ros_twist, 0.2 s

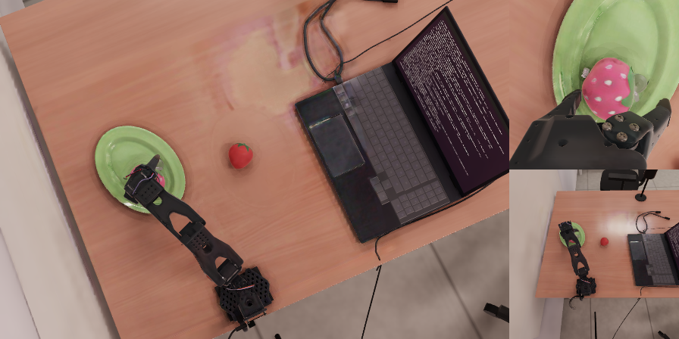R 276 96 49, 16 7 -98, 57 -82 4, 75. Camera -96 15 1587, 19 -9 -98, -44 -90 0

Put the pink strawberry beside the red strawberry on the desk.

twist: {linear: {x: 0.002, y: -0.012, z: -0.075}, angular: {x: -0.10, y: 0.26, z: 0.00}}
gripper: {position: 0.071}
